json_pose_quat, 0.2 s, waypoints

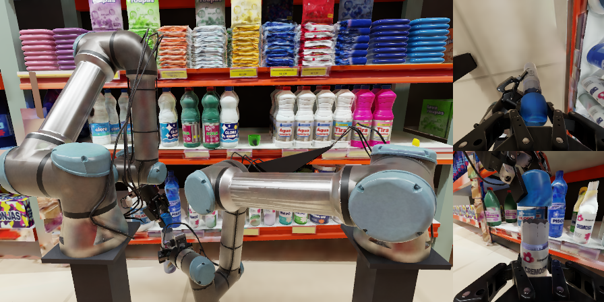R 368 287 223, 77 58 -27, 60 -80 0, 48. L 369 288 343, -8 -46 -88, 98 -20 1, 54. Camera -553 -1 866, 97 5 -25, 4 -100 -2
{"right": {"position": [0.368, 0.287, 0.223], "rotation": [0.191, -0.755, -0.252, -0.575], "gripper": 0.048}, "left": {"position": [0.369, 0.288, 0.343], "rotation": [0.157, 0.752, 0.614, -0.182], "gripper": 0.054}}

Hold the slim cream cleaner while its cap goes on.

{"right": {"rotation": [0.191, -0.755, -0.253, -0.574], "gripper": 0.007}, "left": {"position": [0.365, 0.285, 0.342], "rotation": [0.156, 0.756, 0.608, -0.183], "gripper": 0.014}}
